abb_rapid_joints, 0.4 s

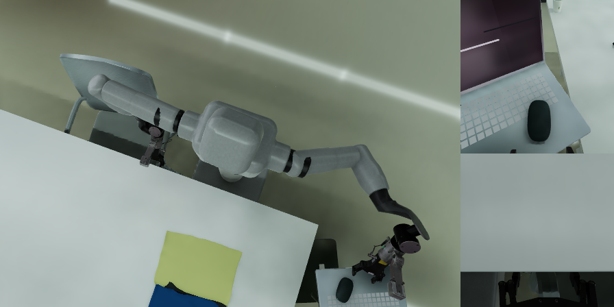R joints -48 81 -42 -113 61 -28 -40, 148 -387 -76, 62 -6 -78, 1 -100 9, 70. L joints 49 53 -78 -95 -22 54 -65, 285 639 256, 70 -2 -72, -2 -100 0, 70. Camera 198 63 1367, -16 -6 -99, -34 94 0
T_ROB_R: MoveAbsJ [-47.8,80.9,-42.2,-113.0,60.6,-28.4,-39.6], vmax, fine, tool0;
T_ROB_R: g_MoveTo 69.6;
T_ROB_L: MoveAbsJ [48.8,52.6,-77.7,-95.2,-21.6,54.1,-65.2], vmax, fine, tool0;
T_ROB_L: g_MoveTo 69.7;

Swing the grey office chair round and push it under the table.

T_ROB_R: MoveAbsJ [-50.2,84.8,-43.4,-116.1,60.6,-31.7,-42.3], vmax, fine, tool0;
T_ROB_R: g_MoveTo 70.6;
T_ROB_L: g_MoveTo 70.3;
